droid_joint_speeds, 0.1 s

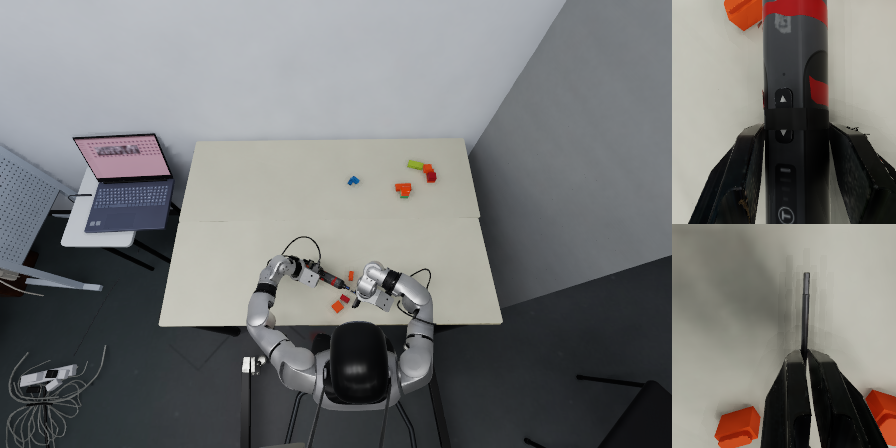R joints -77 -25 65 17 -47 -92 60, 224 -42 34, -2 -4 -100, -88 47 0, 3. L joints -57 52 -54 38 -10 -39 -64, 306 119 42, 4 -65 -76, -82 42 -39, 34. Camera 33 35 1114, 40 2 -92, 1 -100 -2

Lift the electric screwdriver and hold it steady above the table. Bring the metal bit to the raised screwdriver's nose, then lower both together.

[0.08, 0.03, -0.05, -0.02, -0.49, 0.00, -0.39, 1.00, 0.02, -0.08, -0.01, 0.19, 0.06, -0.14, 0.05, 0.99]
